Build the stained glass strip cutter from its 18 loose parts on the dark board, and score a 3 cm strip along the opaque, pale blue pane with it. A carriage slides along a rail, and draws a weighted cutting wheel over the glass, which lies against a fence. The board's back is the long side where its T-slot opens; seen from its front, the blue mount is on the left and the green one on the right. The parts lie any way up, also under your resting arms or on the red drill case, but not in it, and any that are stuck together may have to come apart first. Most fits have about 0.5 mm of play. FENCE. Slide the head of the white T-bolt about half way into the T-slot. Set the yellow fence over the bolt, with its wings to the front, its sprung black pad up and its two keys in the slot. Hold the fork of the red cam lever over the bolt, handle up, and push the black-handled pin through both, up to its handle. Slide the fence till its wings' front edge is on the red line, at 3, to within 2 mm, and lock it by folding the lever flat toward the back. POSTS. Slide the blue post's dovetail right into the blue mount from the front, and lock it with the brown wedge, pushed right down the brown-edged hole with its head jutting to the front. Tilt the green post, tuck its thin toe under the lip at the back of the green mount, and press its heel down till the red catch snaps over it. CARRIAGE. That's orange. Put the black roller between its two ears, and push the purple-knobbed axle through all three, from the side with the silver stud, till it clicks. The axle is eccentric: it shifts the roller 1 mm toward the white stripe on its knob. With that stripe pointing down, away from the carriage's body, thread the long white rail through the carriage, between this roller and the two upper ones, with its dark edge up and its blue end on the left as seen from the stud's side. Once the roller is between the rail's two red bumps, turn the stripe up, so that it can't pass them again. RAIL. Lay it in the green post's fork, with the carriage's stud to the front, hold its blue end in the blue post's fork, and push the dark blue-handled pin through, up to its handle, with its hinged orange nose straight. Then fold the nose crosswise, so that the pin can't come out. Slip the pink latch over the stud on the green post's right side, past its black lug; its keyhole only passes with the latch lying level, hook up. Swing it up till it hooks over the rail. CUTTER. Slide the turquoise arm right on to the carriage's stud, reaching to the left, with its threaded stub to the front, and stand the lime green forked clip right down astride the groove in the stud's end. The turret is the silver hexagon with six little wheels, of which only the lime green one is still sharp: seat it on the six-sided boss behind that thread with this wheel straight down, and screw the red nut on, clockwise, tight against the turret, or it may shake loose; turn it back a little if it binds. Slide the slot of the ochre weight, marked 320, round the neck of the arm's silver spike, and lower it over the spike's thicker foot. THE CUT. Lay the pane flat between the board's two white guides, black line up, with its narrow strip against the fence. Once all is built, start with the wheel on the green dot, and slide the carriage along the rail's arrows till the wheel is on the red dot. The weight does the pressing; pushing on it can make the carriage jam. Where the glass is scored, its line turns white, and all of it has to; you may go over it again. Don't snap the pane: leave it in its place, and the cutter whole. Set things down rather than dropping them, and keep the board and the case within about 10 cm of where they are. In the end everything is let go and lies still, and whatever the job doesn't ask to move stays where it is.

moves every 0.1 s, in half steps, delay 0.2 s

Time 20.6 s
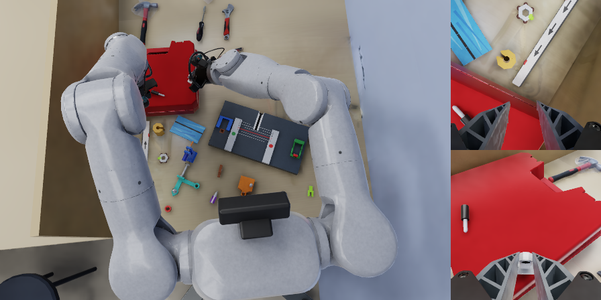C573 R468730393439571536552501586012e549639323 L427723360487599492418485445028e449611305

R551508493498498500490 L510504503500514498500
R558508488500494500490 L505504507500522498500
R579514487 L507504505500526498500e480502495
R551508493 L508504503500514498500e480502495
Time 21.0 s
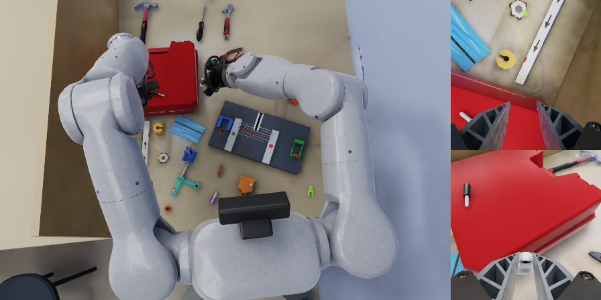C573 R479732390438571534548501588012e556636323 L427724361486599494411485457028e448611304

R549508493498496500490 L511504506500514498500
R558510488500492500490 L507504507500522500500
R578516489 L509506507498526498500
R550510491500498500490 L508506503498514498500
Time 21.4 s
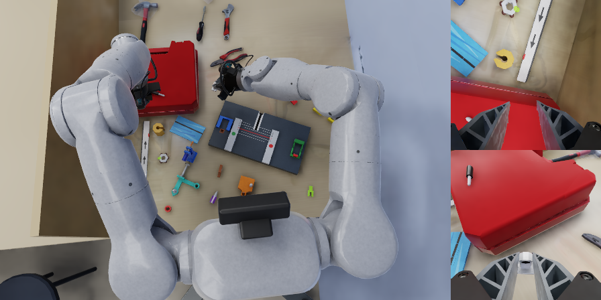C573 R490735388437571531545501589012e563634323 L428724362485599496406485470028e445612304

R548510491498496500490 L507504505500514498500
R559512486500494500490 L507504507500522498500
R577518487500496498490 L509506505500524498500
R549510493 L508506501500514498500
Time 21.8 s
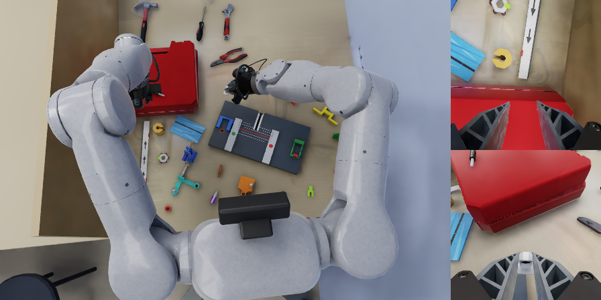C573 R501737385435571529542501591012e569633323 L428725364485599498402485484028e444612303

R549510493500498500490 L508506501498516498500
R559514486500494502490 L505504505500522500500
R577522485498496500490 L509506507500524498500e506500503
R549514493 L510504503498516498500e514498504
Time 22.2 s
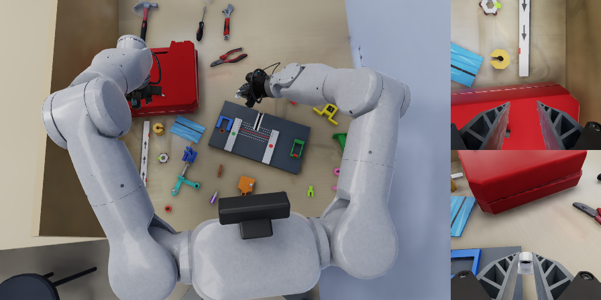C573 R512740382435571527539501592012e575634322 L428725365485599500401485498028e442613303

R548516493500498498490 L501502504500516502500
R558522488500494500490 L501504506500522500500
R575530484498496500490 L507506505500524498500
R551520493 L507504505500514498500e514498504
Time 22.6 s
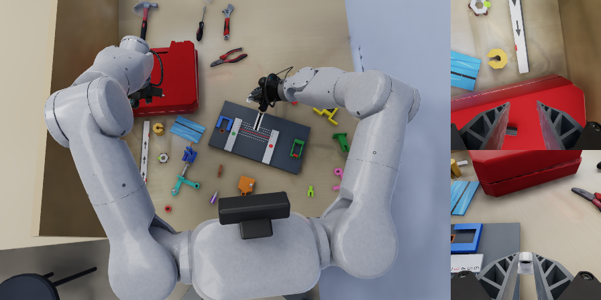C573 R522743380434571524536502593012e580635321 L429726366485599502402485513028e443613303

R537532495500498498490 L510504503498516498500e520498505
R533550495 L501502506500526502500
R538560489498498498490 L503504508500524500500
R523536491 L505506507500528498500
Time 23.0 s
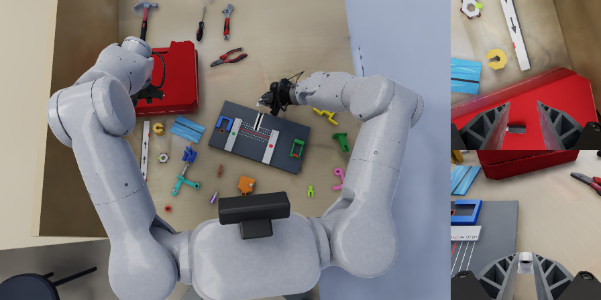C573 R532749378433571523534501594012e584639320 L430726367486599504405485527028e444613304

R510512499 L507506511500536498500
L509508507498538500500e515502506
L509508509500538500500e519502507
L505508509500540502500
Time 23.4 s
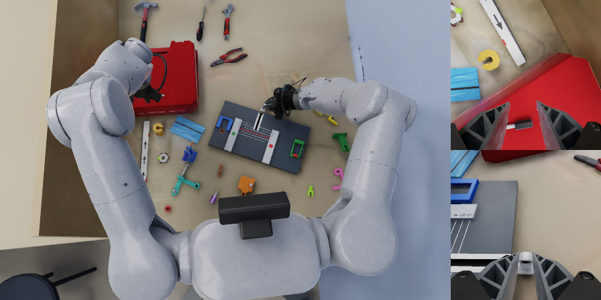C573 R535755377434572522533502594012e584645320 L431727369488599507414486549028e443613304

L503508507498538500500
L505508509498538500500
L505506511500538500500
L507506509500538500500
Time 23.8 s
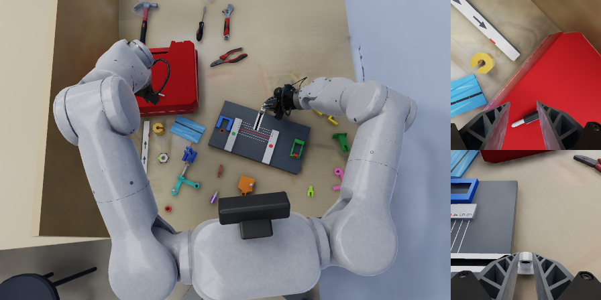C573 R536755377434572522533502594012e584645320 L432728372490599511432486571028e446613305

L505508509498538500500
L505508509498538500500
L505508509500538500500
L505508509500538500500e515510508
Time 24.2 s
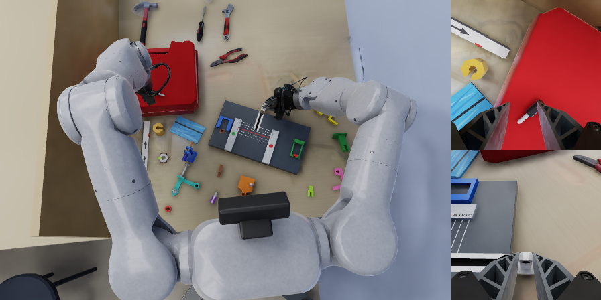C573 R536755377434572522533502594012e584645320 L433729374494599513455486588028e446615306

L505508509498538502500e517512510
L501508508498538502500
L505508511500538500500
L503508508500538500500
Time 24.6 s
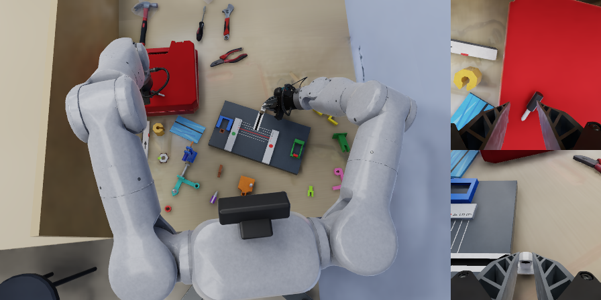C573 R536755377434572522533502594012e584645320 L434730376497599514481486597028e448617307

L503508508500538500500
L505508511500538500500
L505508511500538502500
L505508511500538502500
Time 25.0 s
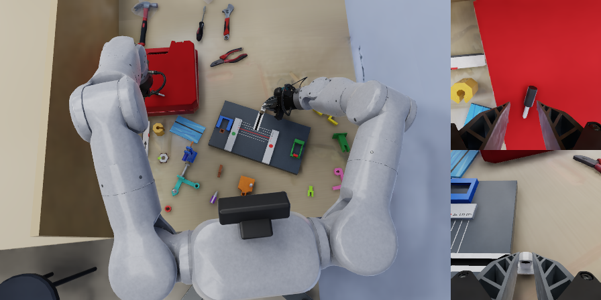C573 R536755377434572522533502594012e584645320 L435731378502599515510485598028e448620308

L505508511500538500500
L501506506498522500500
Le511508506
Le512502504
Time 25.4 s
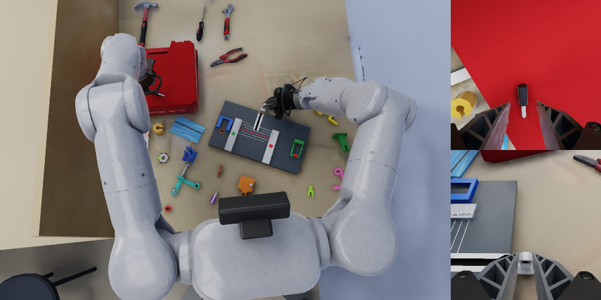C573 R536755377434572522533502594012e584645320 L436732381505599514535485593028e448623309

hold
hold
hold
hold
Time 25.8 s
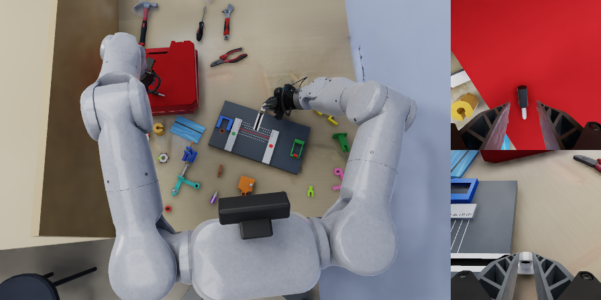C573 R536755377434572522533502594012e584645320 L435732381505599513536486592028e449624310

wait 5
R498502498
R497502495502500502490
R495504493
R495506489
R497504492
R499502492
R499500494
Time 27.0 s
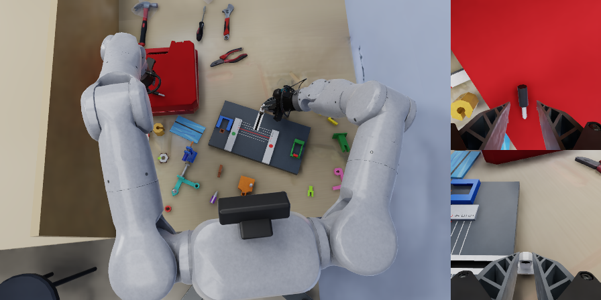C573 R535755376433571522533502594012e584645320 L435732381505599513536486592028e450625310

R499500494
R499500496
R499502496
R499502496
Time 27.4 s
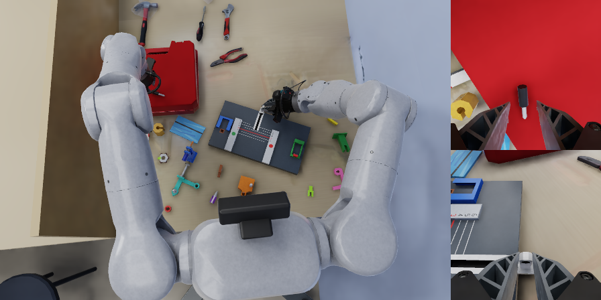C573 R534756375433571522533502594012e584644320 L435732381505599513536486592028e450625310

R499504496
R497504492
R495502489
R496502487
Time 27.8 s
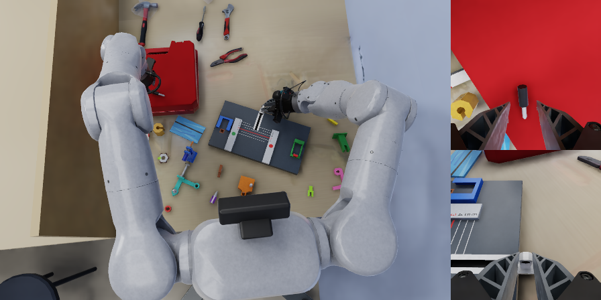C573 R534756375433571523533501594012e584644320 L435732381505599513536486592028e450625310

R494502483
R493502481
R494502483
R496502487
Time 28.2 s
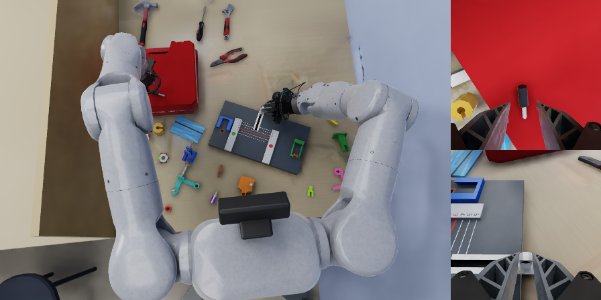C573 R534756374433571523534501594012e584643320 L435732381505599513536486592028e450625310

R497502492
R497502493
R497502493
R497502493
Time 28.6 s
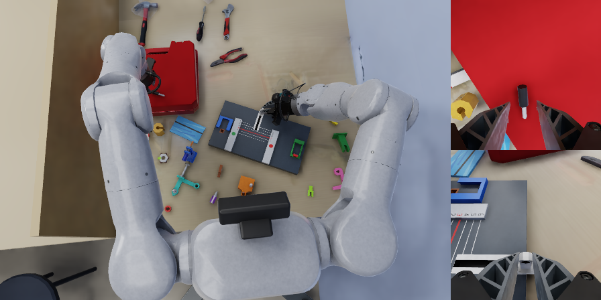C573 R533756372433571523534501594012e584643320 L435732381505599513536486592028e450625310

R499502494
R499502496
R499502496
R499502496
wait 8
R498500498500498502514
R498500498500498502508
R502500502500502500505
R505496511
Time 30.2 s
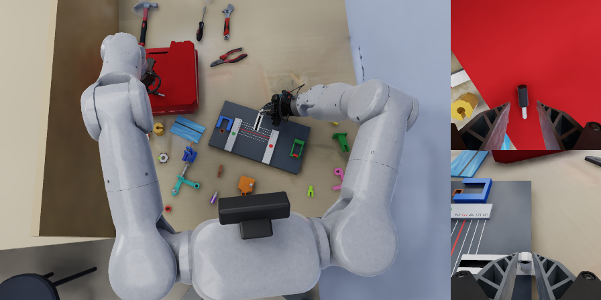C573 R533756371432570521532502595017e584643320 L435732381505599513536486592028e450625310

R503496507
R503498505
hold
R502502502497500490500
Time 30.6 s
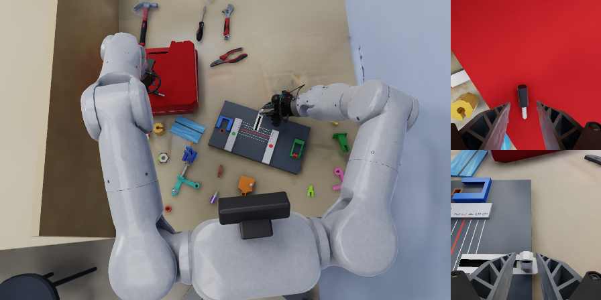C573 R533756371433571522533502594020e584643320 L435732381505599513536486592028e450625310

R504506501495500479500
R498506498495498475500
R497506495495496477500
R493504491496496485500
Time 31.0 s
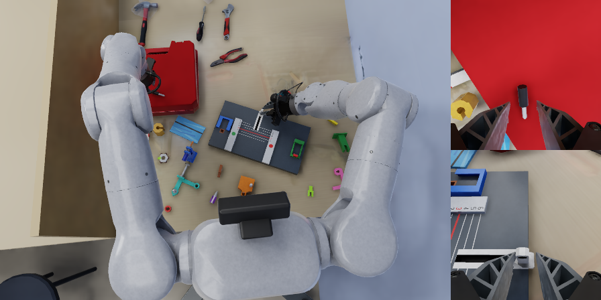C573 R534757372440577521534501594020e582641321 L435732381505599513536486592028e450625310

R491500489
R494502483
R496502483
R491502475
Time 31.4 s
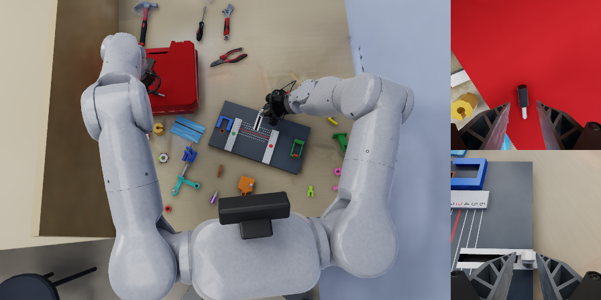C573 R533758370446582519533500594020e578637322 L435732381505599513536486592028e450625310

R488502468
R489502466
R490500470
R491500475
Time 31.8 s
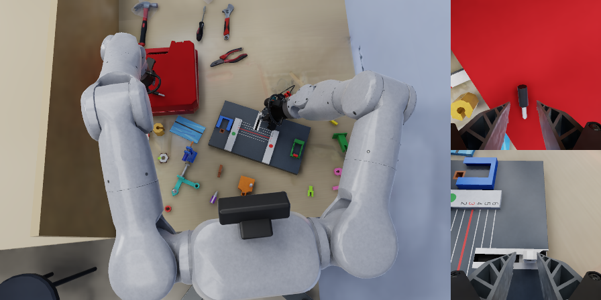C573 R532758366446582519533500594020e578635321 L435732381505599513536486592028e450625310

R494500485
R498502488
R496502487
R494502483
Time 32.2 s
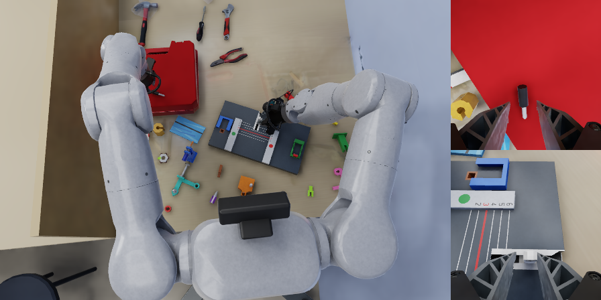C573 R530758362446582519533500594020e578634321 L435732381505599513536486592028e450625310

R494502483
R496502483
R498502488
R499500494
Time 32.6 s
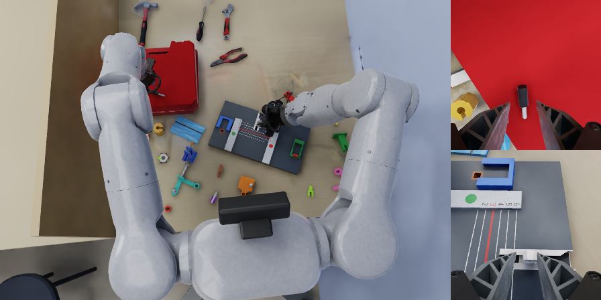C573 R530758360446582519533500594020e578633321 L435732381505599513536486592028e450625310

R499500496
hold
R501502496
R501502496
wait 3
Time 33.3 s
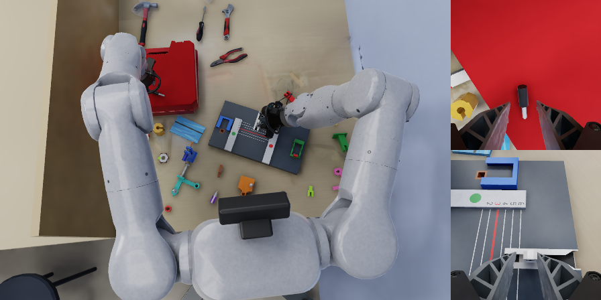C573 R529758359446582518533500595020e578633321 L435732381505599513536486592028e450624310

hold
R500500500500500500514 L500470500
R500500500500500500514 L500440500
R500500500500500500508 L501430504
R513480496 L502422502
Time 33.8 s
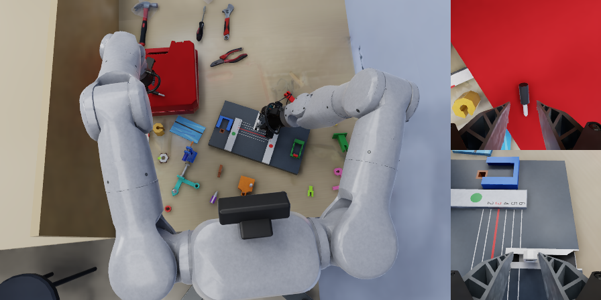C573 R529758359446582518532500595029e578632321 L435729380505599512536487592028e450622309

R527460492 L502408500
R552468505497506495529 L501436504
R568488518493510489529 L501476504
R576500523494512485516
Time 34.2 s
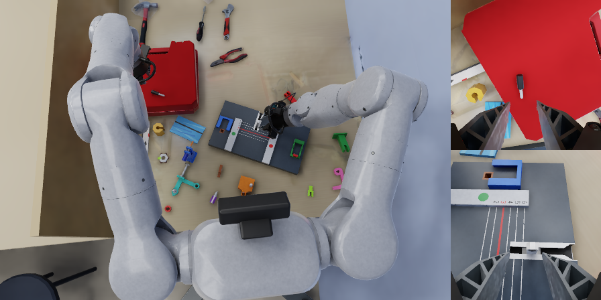C573 R533754357447583517532501595039e580629320 L435714381505599513536487592028e450614306

R550498519497508490500
R550498517495508489500
R562500519492508487500
R575500525494510485500
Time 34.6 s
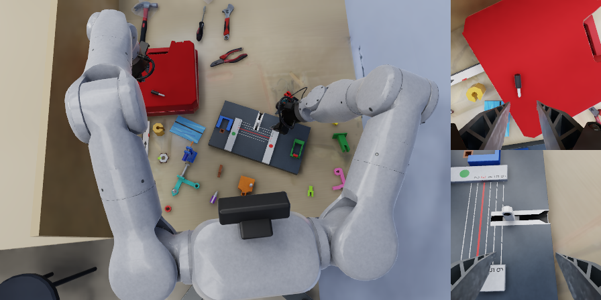C573 R546753360457589516539502592061e582626318 L435712381505599513536486592028e450613305

R550500519497508490500
R550500515495508489500
R562500517492508487500
R573500524492510485500
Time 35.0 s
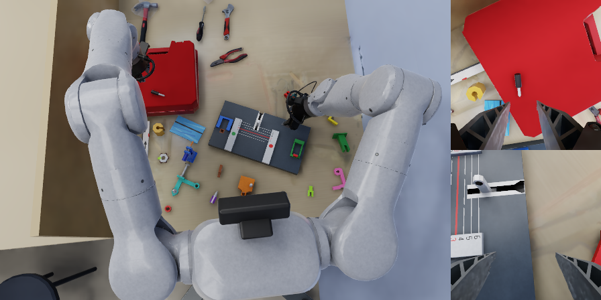C573 R557754363465592515543502590061e582626318 L436712381505599513536486592028e450613305

R548502517495508491500
R548504515495508491500
R565504515494508487500
R576502521494510483500
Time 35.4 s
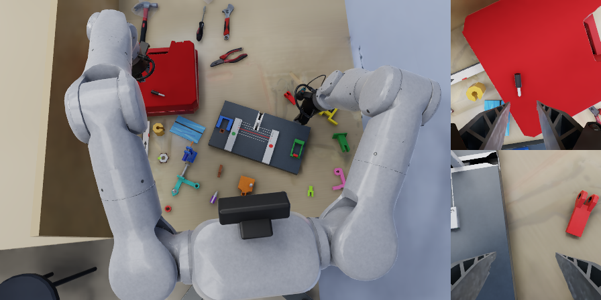C573 R568754367474596512548502588061e583626318 L436712381505599513536486592028e450613305

R551502513495508489500
R549502513495506491500
R563504515492508487500
R572504518492510485500
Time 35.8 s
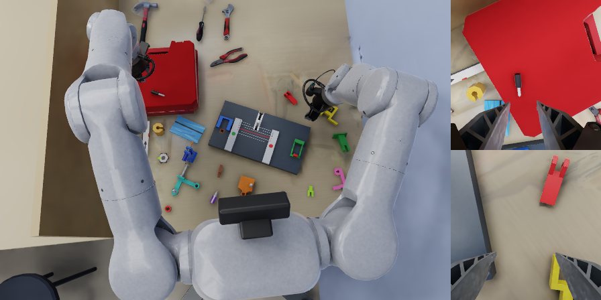C573 R580754370483598509553501585061e583629319 L436712381505599513536486592028e450613305

R549504513495506489500
R539502512497506492500
R537502509495506491500
R535502511495504491500
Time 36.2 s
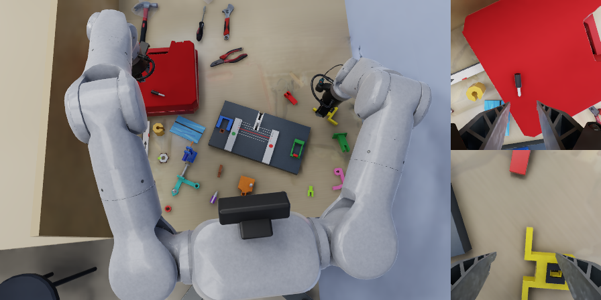C573 R592754373492600505557500582061e583633320 L436712381505599513536486592028e450612305

R529504508497504493500
R523502505
R520502503498504498500
R518502503497504495500
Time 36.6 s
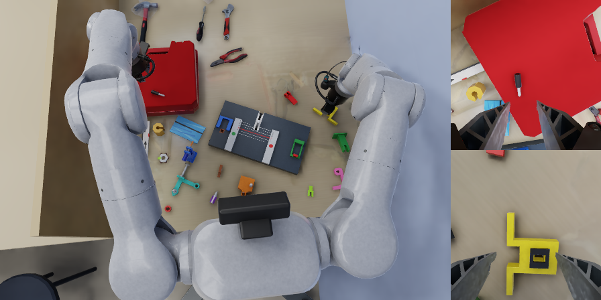C573 R598755374497600503560499580061e582636320 L436712381505599513536486592028e450612305

R516502502
R514502504
R516502504498502498500
R514502502
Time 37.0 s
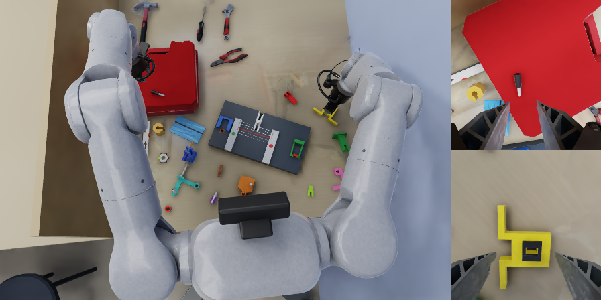C573 R601755375500600501561499579061e583638320 L436712381505599513536486592028e450612305

R508502499
R504500499
R504500499
hold
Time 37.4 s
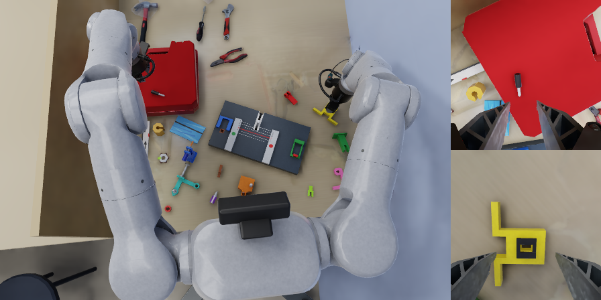C573 R602755376501600501562499579061e583639320 L436712381505599513536486592028e450613305

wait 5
L500530500502496500500
L502560500502494500500
L499550492
L499544494498496502500
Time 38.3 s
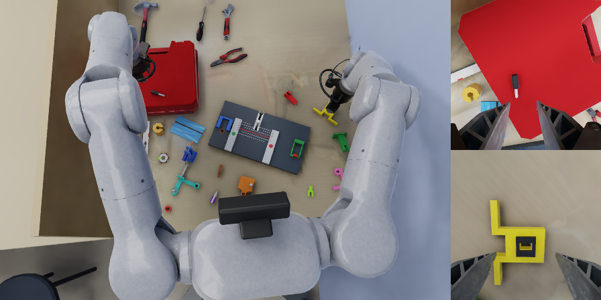C573 R603755376501600501562499579061e583639320 L436715382505599515534484593028e450614306

L498546502
L500550498498496500500
L498528500
L498522502
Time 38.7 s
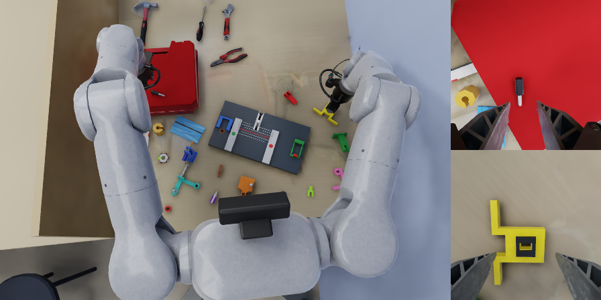C573 R603755376501600501562499579061e583639320 L436726381505599514532486594028e450619308

L500524502
L500526498500498500500
L500520500
L500516502
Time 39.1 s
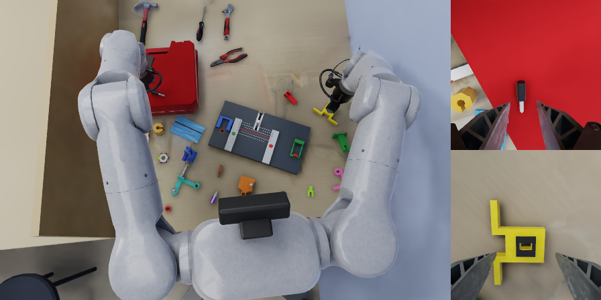C573 R603755376501600501562499579061e583639320 L436730381505599514531486594028e450622309

L500516502500498500500
L500516500e511510506
L500516500e511510506
L496512499500498502500
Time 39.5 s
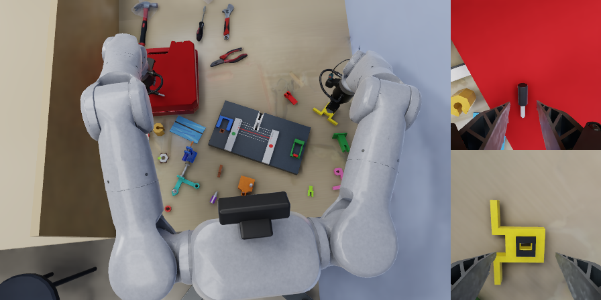C573 R603755376501600501562499579061e583639320 L436733381505599514529485594028e450624310

L498508500
hold
hold
hold
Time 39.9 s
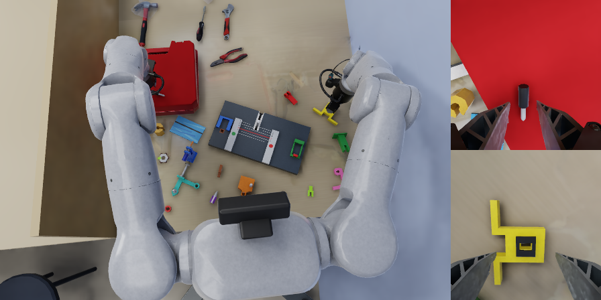C573 R603755376501600501562499579061e583639320 L436735381505599514528486595028e451626311

L498510502
L497516504500502502500
L500518502
L500510502
L500510502
